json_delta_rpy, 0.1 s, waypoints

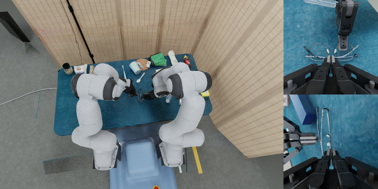R 399 -49 40, 6 74 -67, -8 -67 -74, 3. L 435 7 54, -7 -67 -74, -100 10 0, 1. Camera -193 -4 1231, 47 -3 -88, -4 -100 1

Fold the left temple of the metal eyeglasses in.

{"right": {"position": {"x": -0.2, "y": 0.0, "z": -4.4}, "rotation": {"roll": 0.0, "pitch": 0.0, "yaw": 0.1}, "grip": 0.02}, "left": {"position": {"x": 2.3, "y": 21.1, "z": 25.0}, "rotation": {"roll": -0.2, "pitch": 0.2, "yaw": -0.1}}}
